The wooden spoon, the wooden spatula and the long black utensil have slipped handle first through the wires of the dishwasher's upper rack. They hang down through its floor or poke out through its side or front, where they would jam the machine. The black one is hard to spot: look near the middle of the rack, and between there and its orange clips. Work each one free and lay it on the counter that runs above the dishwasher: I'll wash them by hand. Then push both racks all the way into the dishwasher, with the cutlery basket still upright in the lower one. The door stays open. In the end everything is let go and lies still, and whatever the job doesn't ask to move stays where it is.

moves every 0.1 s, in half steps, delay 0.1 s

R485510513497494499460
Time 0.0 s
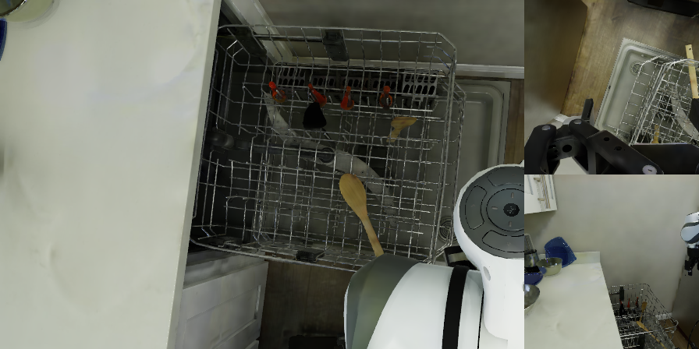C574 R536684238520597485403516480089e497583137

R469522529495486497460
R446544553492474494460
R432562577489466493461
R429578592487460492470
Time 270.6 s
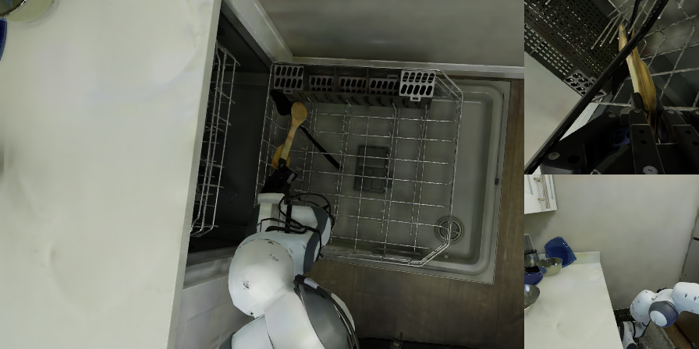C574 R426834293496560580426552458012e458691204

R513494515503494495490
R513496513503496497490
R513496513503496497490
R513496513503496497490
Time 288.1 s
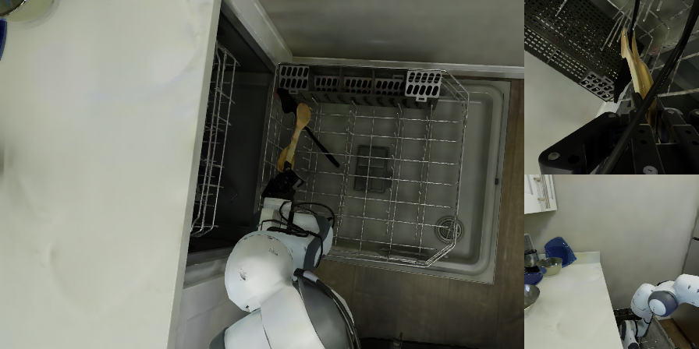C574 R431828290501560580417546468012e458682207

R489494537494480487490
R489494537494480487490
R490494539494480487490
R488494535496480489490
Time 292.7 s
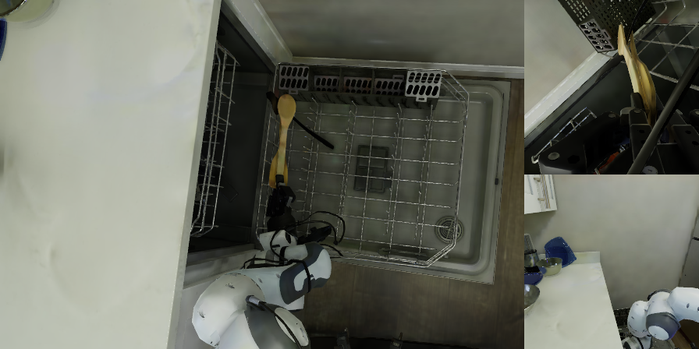C574 R425826281487534593441573465012e443688195

R489488474510496491490
R489488472509496489490
R488486470509494489490
R488486470508494487490
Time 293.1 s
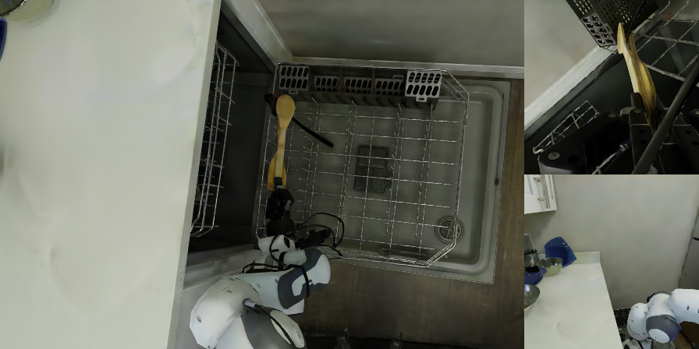C574 R424826279486530594442575467012e442689194

R488484470508494487490
R489484472510496486490
R491484471510496486490
R493486471510498486490
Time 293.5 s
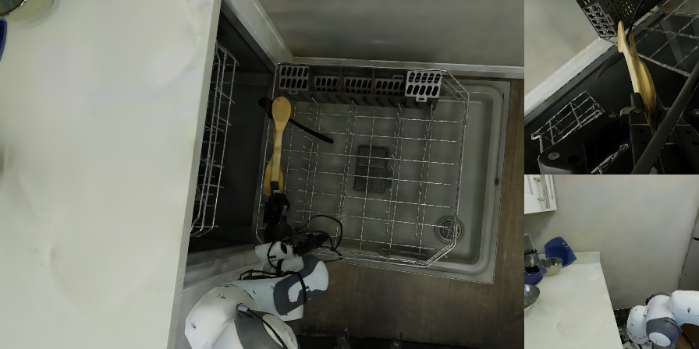C574 R422824276485527595446578469012e440689192

R495486470510498486490e494492496
R493486471510498486490e496492499
R493486471508496487490
R493486473508498487490
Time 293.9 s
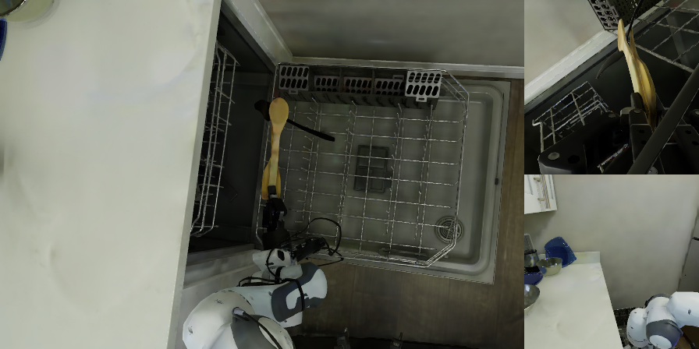C574 R420823273484523596449581472012e439689190

R497480478506496487490
R498476482506496487490
R501472483505494488490
R499466485505494488490
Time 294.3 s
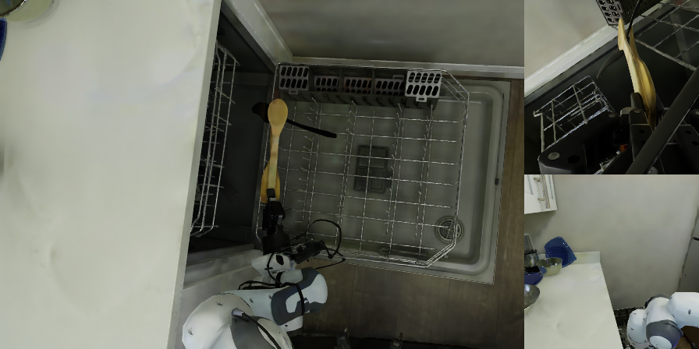C574 R420822272483520596452584474012e438689189

R500462487505492488490
R499458490505492488490
R499458490503492489490e490456508
R498458488503492489490e492454507
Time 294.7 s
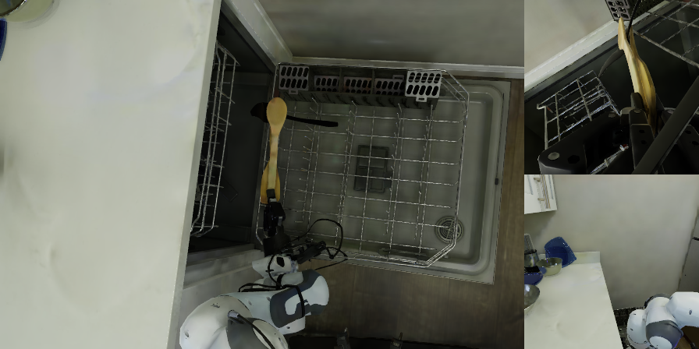C574 R421819271482518597454585475012e437688189

R500460487503490489490
R500460487503490489490
R500460487503490489490
R498460486503490489490
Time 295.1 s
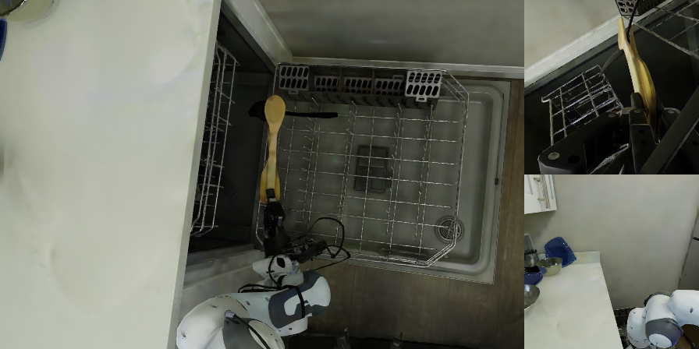C574 R421815271480516597457587476012e437685189

R496460487501490489490
R495460485501490489490
R494460487501492491490
R492460488502494493490
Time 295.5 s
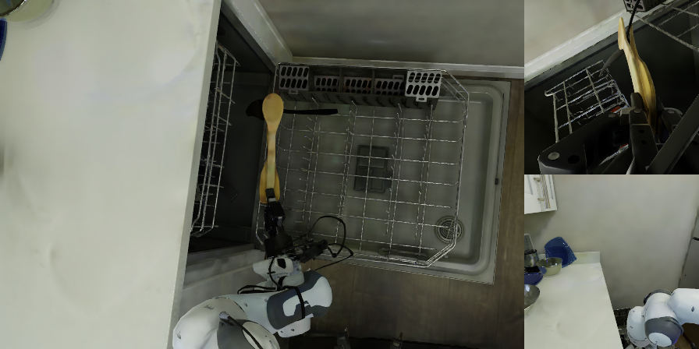C574 R422812271479515596459588477012e436683189

R492460490502496493490
R491462490502498493490
R492462490502500493490
R492460490502500493490
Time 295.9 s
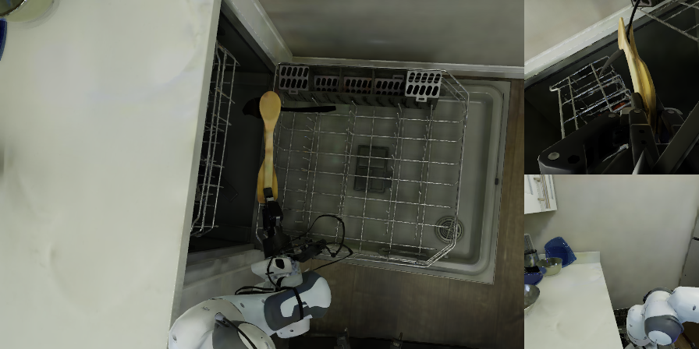C574 R421809272478514597459589478012e435680189

R495460491502502493490
R497460490503502495490
R499460490503504495490
R498460488503504495490
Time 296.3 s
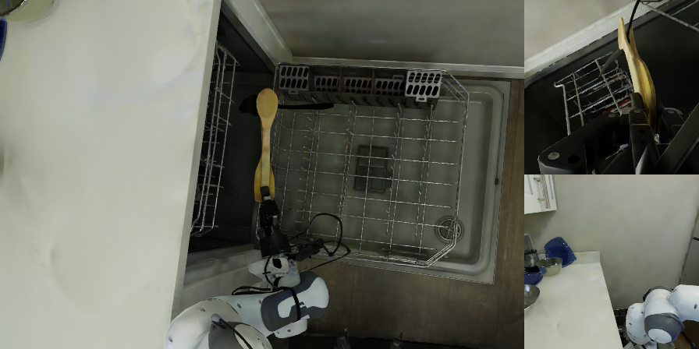C574 R420805272478513597459589479012e434678189

R498460488502504493490
R496460489502504493490
R498466488502504493490
R499472485502502493490
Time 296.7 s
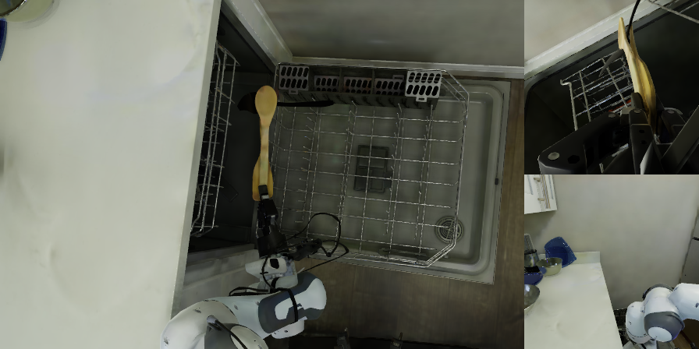C574 R420802273480511597459589481012e434676189

R501478485500502494490
R501482485500502494490
R499484485500502494490
R499484485500502494490
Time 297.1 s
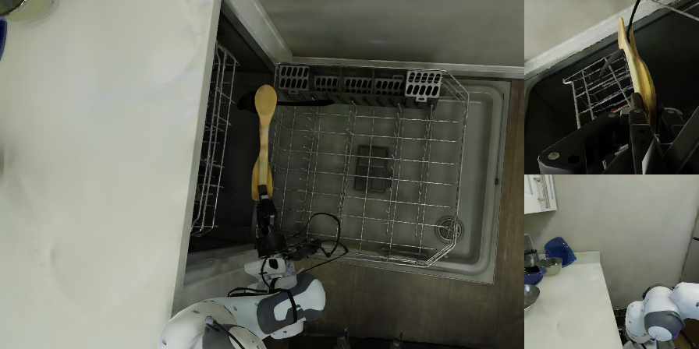C574 R420801273480511597459589481012e433674189

R498484488
R499488492
R501492496
hold
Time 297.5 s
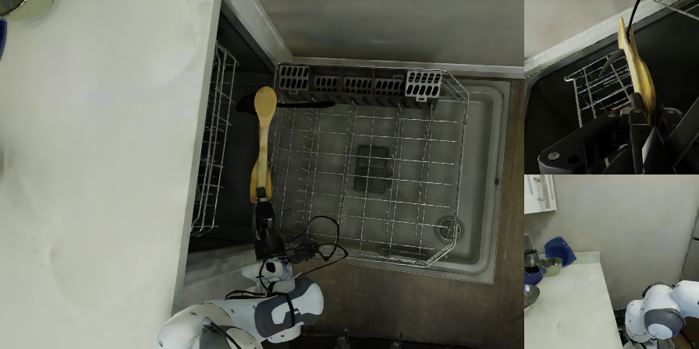C574 R419799271481512597461590482012e433672189

hold
R501504502
R501504502
R501504502
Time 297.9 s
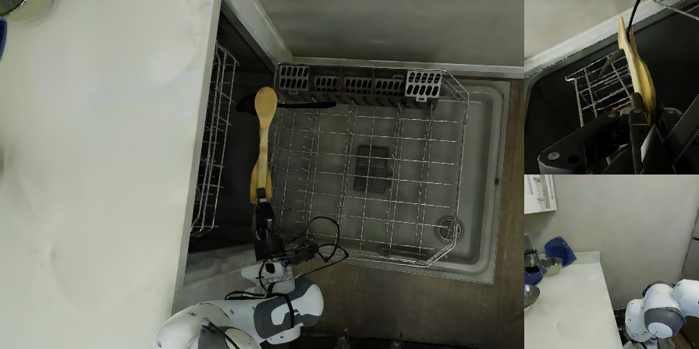C574 R420798271481512597461590482012e433671189

R501504502
R501504502
R501504502
R501504502
R501504502
R505492509
R511480515
R516470524
R522460529
R523454531
R522450529
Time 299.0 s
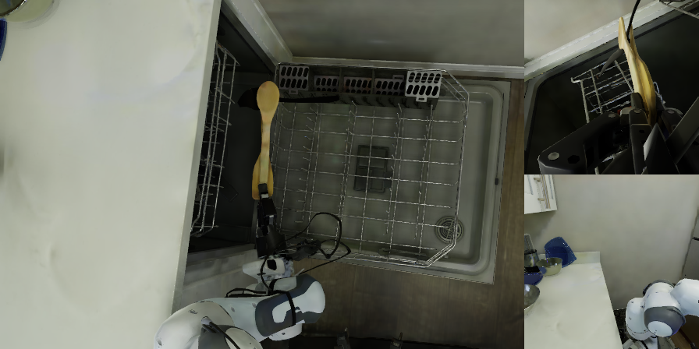C574 R422796274482510598462591484012e433670190

R521450527
R521452525494496502490
R520456523492496502490
R520458523492496502490
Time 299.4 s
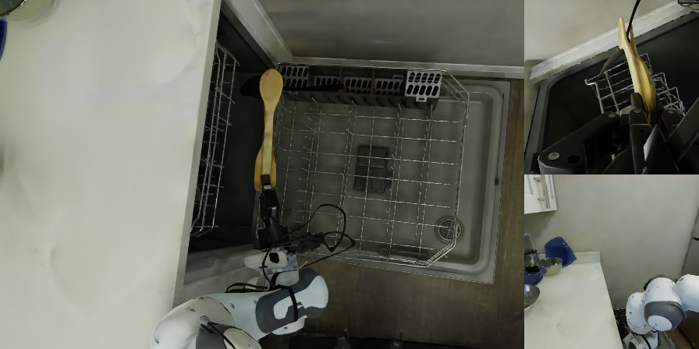C574 R425790278483508598463592486012e434666191

R520460523492496502490
R521458525490496503490
R521458525491496505490
R521458525491496505490e499452492
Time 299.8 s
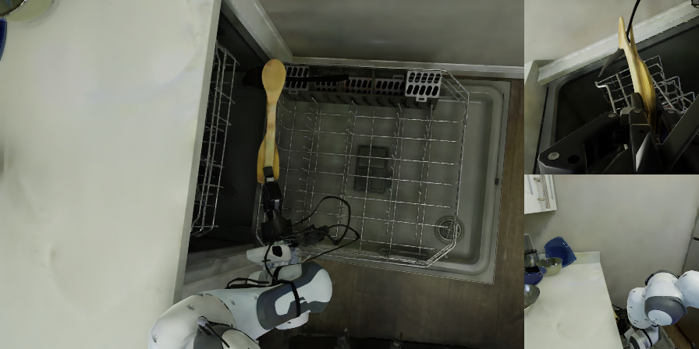C574 R428783283483507598463592487012e435661192

R520456523491496505490e496452489
R517456520492496502490
R512454517492494502490
R511454513492494502490
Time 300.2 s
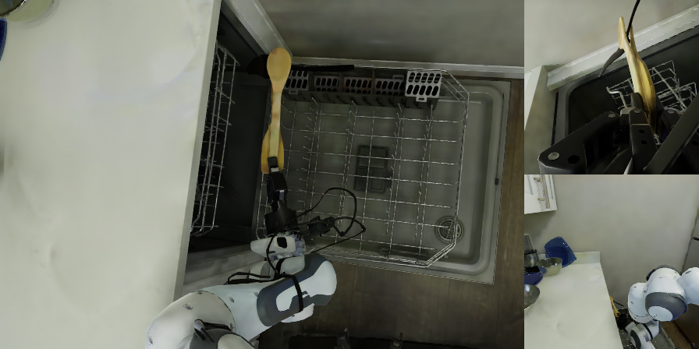C574 R432777288483507598463592487012e436656192

R511452513493494504490
R513450513491494505490
R512448511490494503490e490450476
R511446509490494503490e486450471
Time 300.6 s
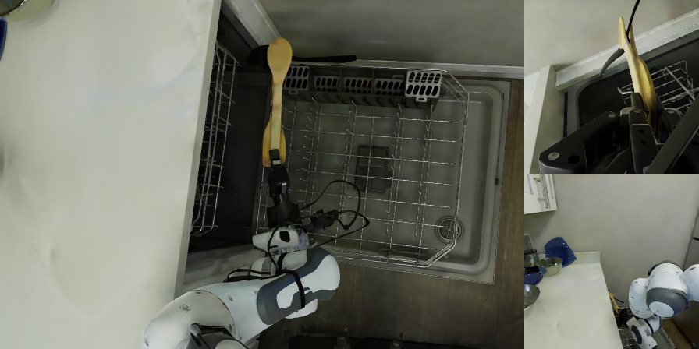C574 R435771291483507598463592487012e436652191

R508444506492494502490
R505446503493494504490
R507446502493494504490
R510446505492494502490
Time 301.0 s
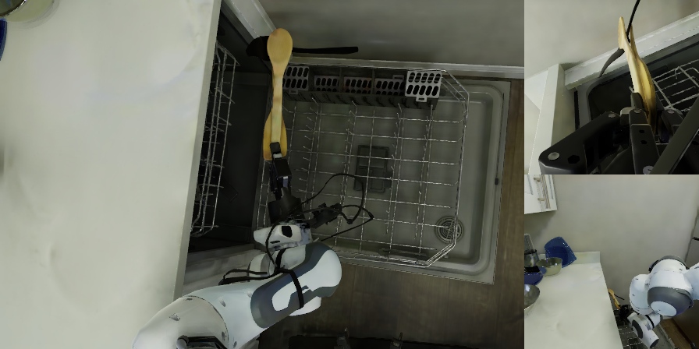C574 R437764293482506598463592487012e435647189

R513446506492494502490e493452471
R513444506490494503490e491452465
R508444504491494505490
R504444501493494504490
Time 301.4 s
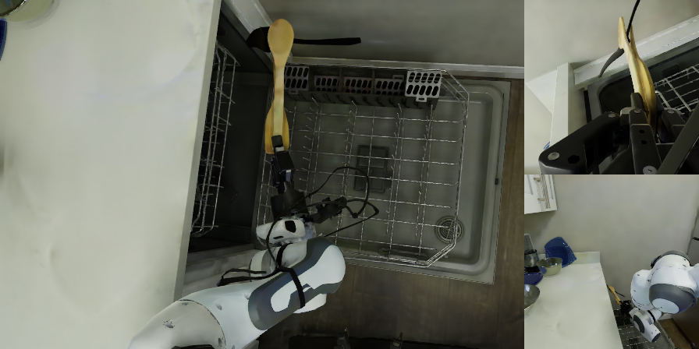C574 R439757296480506598464592487012e435642187

R507446502493496504490
R511446503492496502490e496456468
R512444505492496502490e493458466
R509442503492496502490
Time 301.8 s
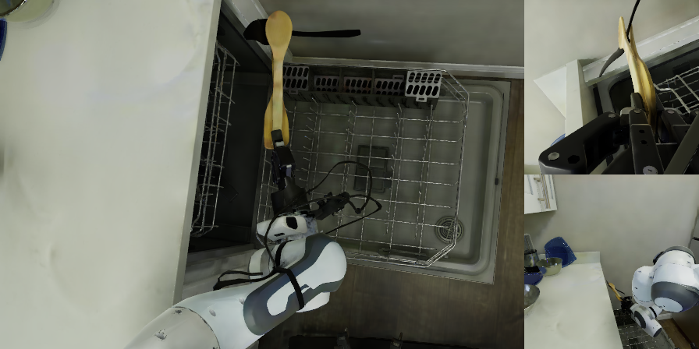C574 R441749298479506598464592487012e434638184

R506444500493494504490
R508444499493494504490
R508458498493496504490e497466472
R505472496492498502490e496476474
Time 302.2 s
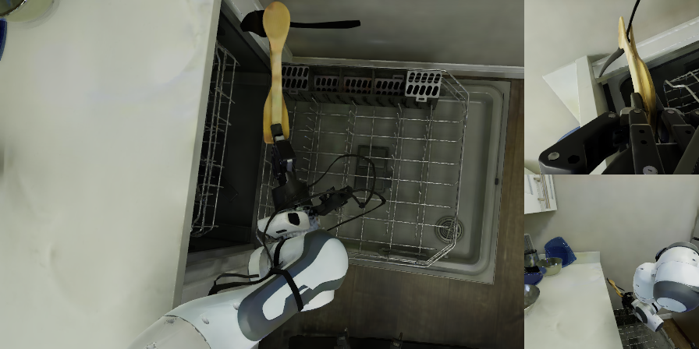C574 R442743299478505597464592487012e434635181

R498486492492498502490
R493494492492498502490
R496494493493498504490
R499494496493498504490
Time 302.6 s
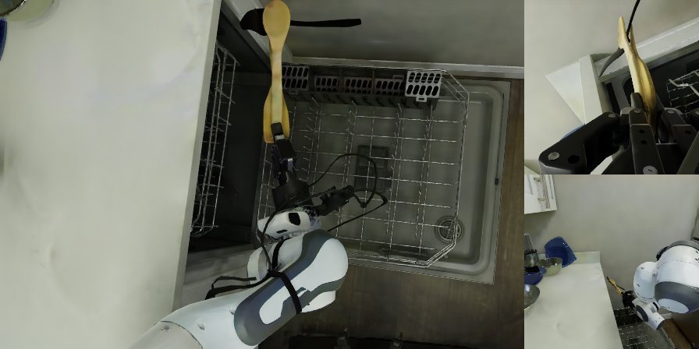C574 R443740299477506597464592486012e433633179

R499492498494498502490
R497494499
R497494499
R497496499
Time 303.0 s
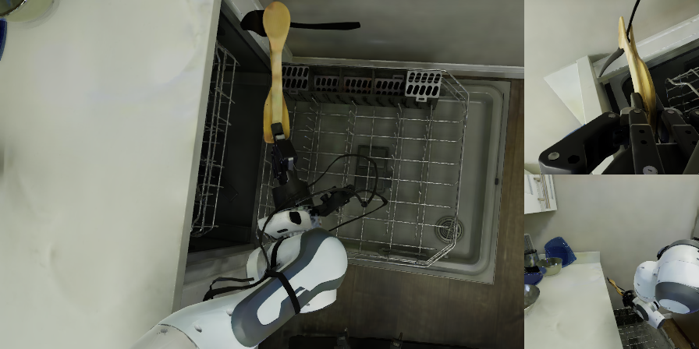C574 R443740299477508597463592484012e433632178

hold
hold
R503486501
R505472503502500499490
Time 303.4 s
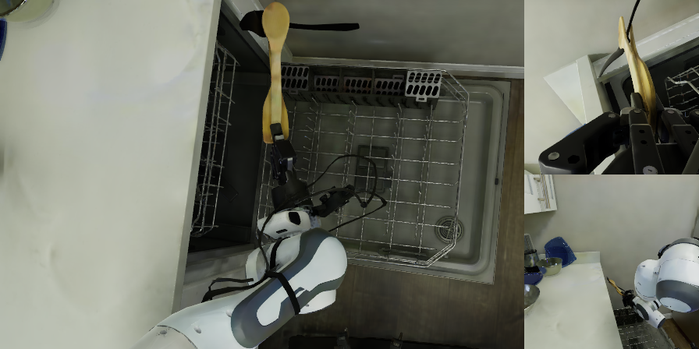C574 R443739298477508597463591483012e433631178

R507456502504500501490
R508448499504500501490e490484470
R507444496506498500490e486486463
R503446491506498500490
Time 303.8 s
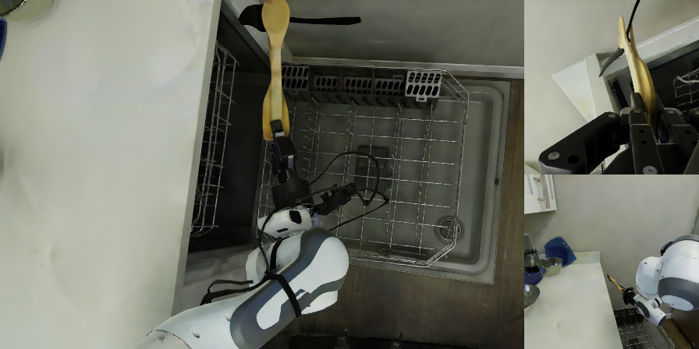C574 R444733299477507597463592485012e433629176

R500448487508498499490
R500450487508498499490
R501446489510498499490e488488462
R501440489511498501490e487488460
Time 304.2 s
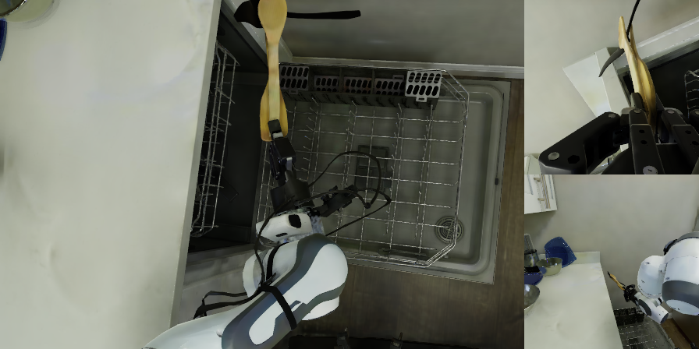C574 R445726297476505597464592487012e432626170

R498438488513498500490
R498440486513498500490
R498438486513498500490
R498436488515498499490e494486462
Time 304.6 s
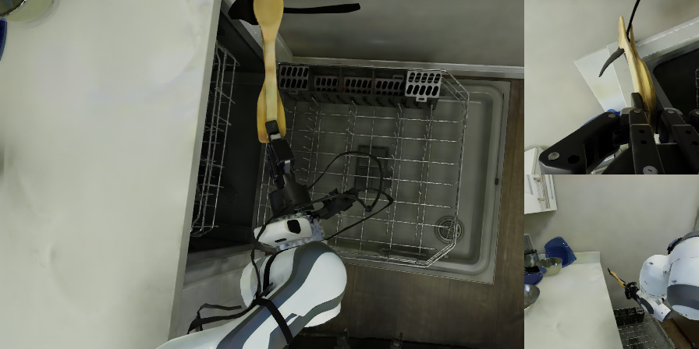C574 R445719295475502597464593489012e431624165

R496432489515498501490e493488460
R494432487515498501490
R489432485515496501490
R489432485515496501490
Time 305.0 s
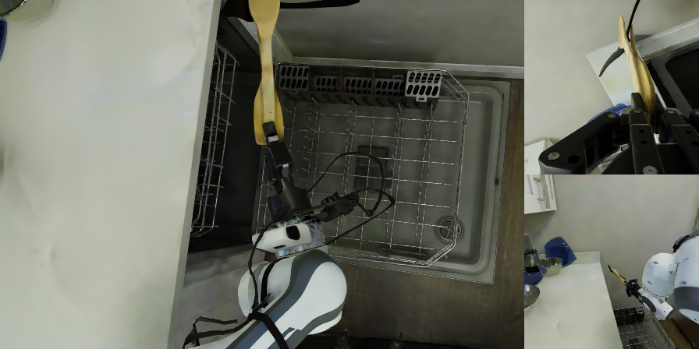C574 R446713294475499597465593492012e430622161

R489430485515498501490e495488458
R487430485515498501490e494488456
R482430485515496501490
R480432483515496501490
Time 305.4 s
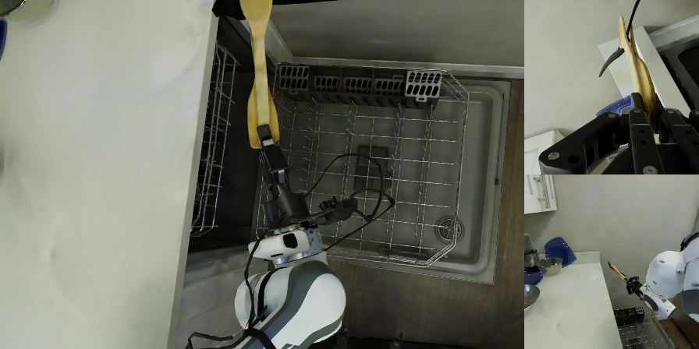C574 R445705291473495596465594495012e430619154

R480432483515496501490
R480430483517498501490e498490456
R478430484517496501490e498492454
R476428485517496501490
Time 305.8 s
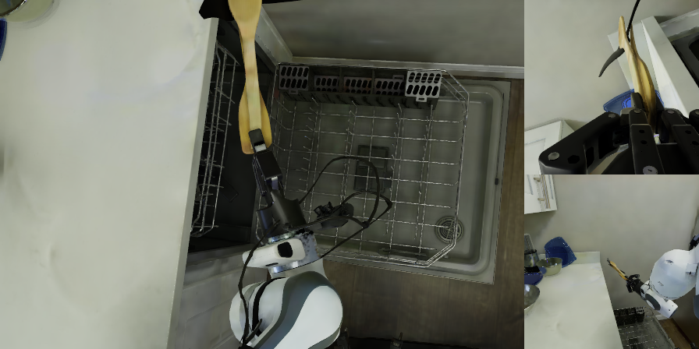C574 R443698288472492596465594497012e430617149

R476428485517496501490
R476428485517498501490
R476426485518498503490e499496452
R476426485517498501490e499498450
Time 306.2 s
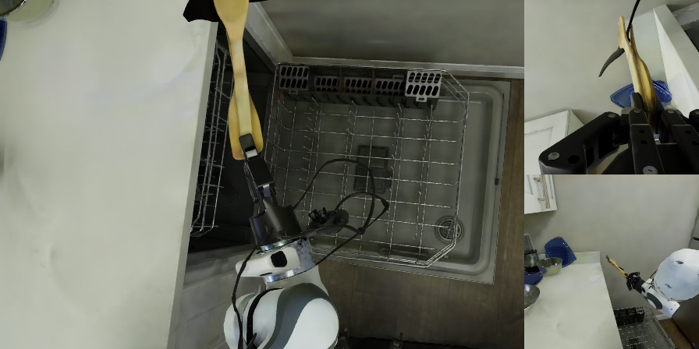C574 R441691285470489595465594500012e431615142

R476424485517498501490
R476426485517498501490
R477426487517498501490
R475426487517498501490e498506448
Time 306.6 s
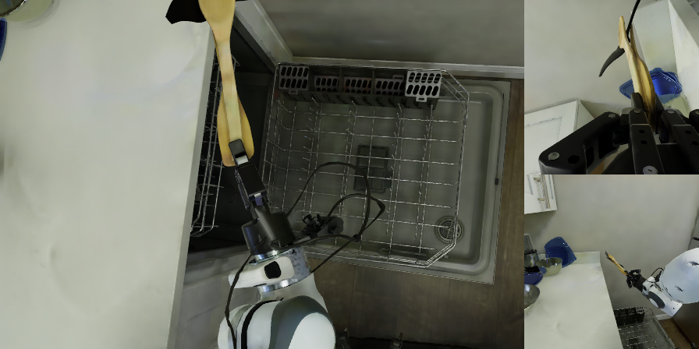C574 R439684281468485594465594503012e432614136

R479440494515498499490e496510461
R481452500513500500490
R484464503511500501490
R485466507511500501490
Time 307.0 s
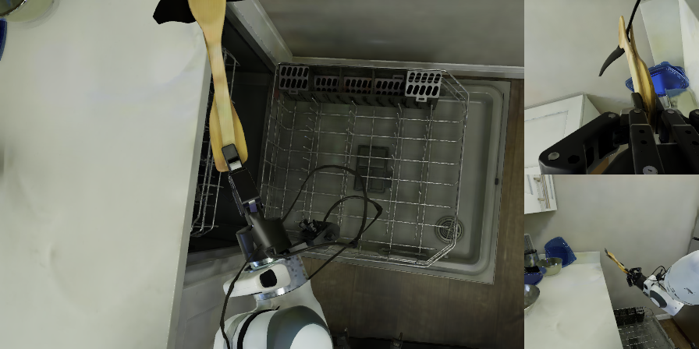C574 R438680279467483593465593504012e433613132

R484466509511500501490
R484466509511500501490
R482470508510500499490
R483478507510498497490
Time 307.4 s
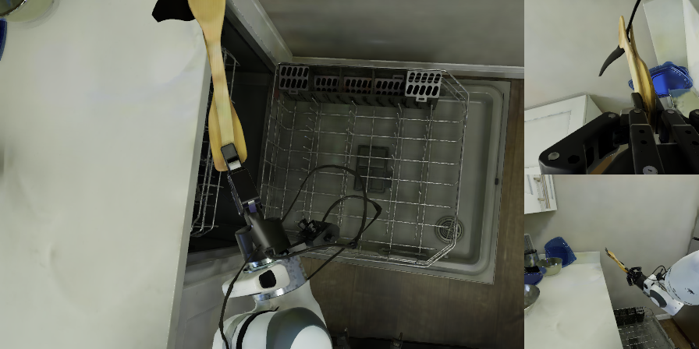C574 R438678279468482593464593506012e433613131

R487486506507498496490
R495494504
hold
hold
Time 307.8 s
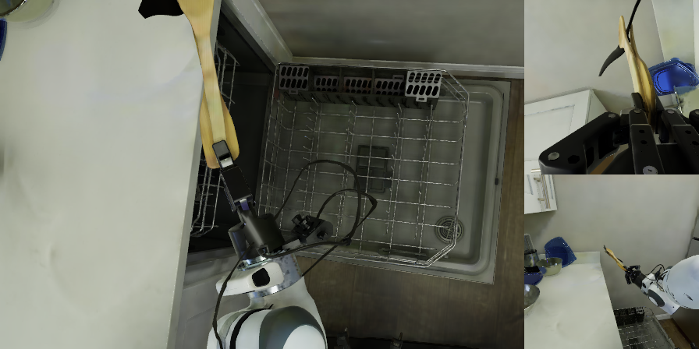C574 R436676280467479592465593509012e431615130

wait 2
R502504499
R502504499
R503504501
R503504501
R502504499
hold
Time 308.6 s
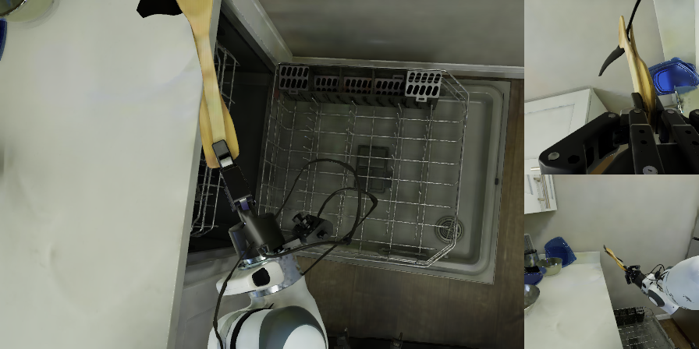C574 R436676280467479592466593509012e431615130

hold
hold
hold
hold
hold
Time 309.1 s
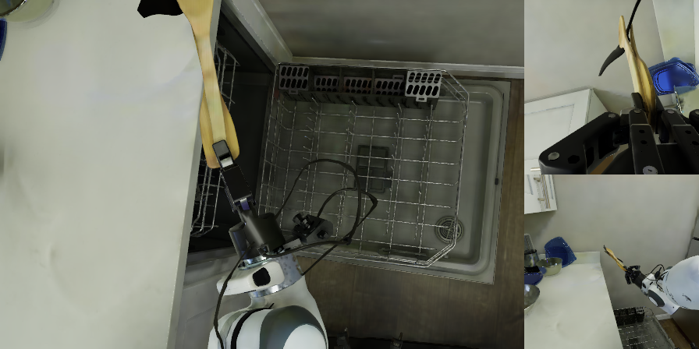C574 R436676280467479592465593509012e431615130

hold
hold
hold
hold
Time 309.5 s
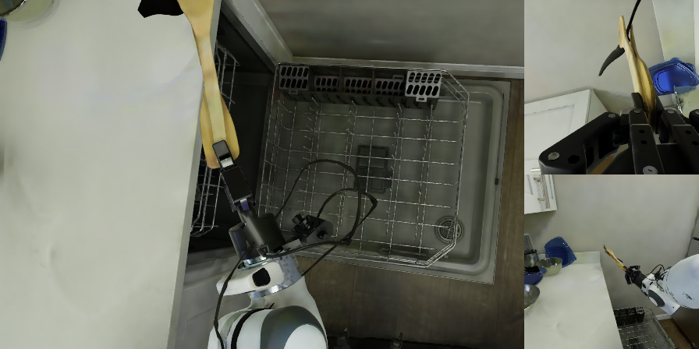C574 R436676280467479592465593509012e431615130

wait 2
R488494495
R475490489
R461484483
R453478477
R450476476e507504443
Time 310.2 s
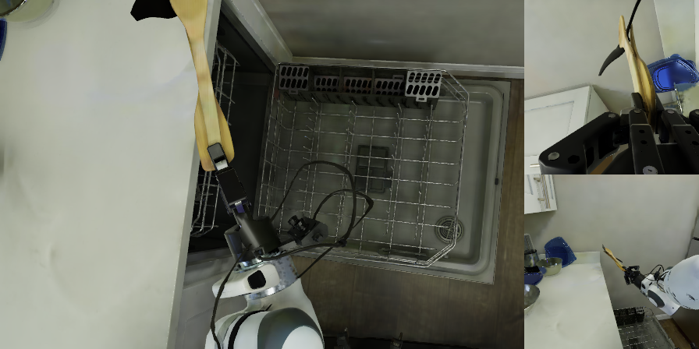C574 R433675279466478591466593510012e432614129

R450476476496502501490e506508441
R449478479
R449478479
R448478481
